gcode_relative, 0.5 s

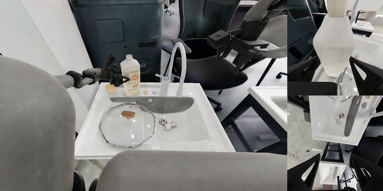R 419 -232 296, 0 0 -100, 98 19 0, 86. L 583 176 128, 42 -85 -32, -89 -45 1, 89. Base. Camera 65 58 500, 69 2 -72, 2 -100 0

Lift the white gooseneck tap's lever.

T1 G91 G1 X0.0 Y0.0 Z0.0 A0.0 B0.0 C0.0 S86.7
T2 G91 G1 X-40.0 Y30.4 Z6.1 A13.3 B2.6 C7.1 S84.5
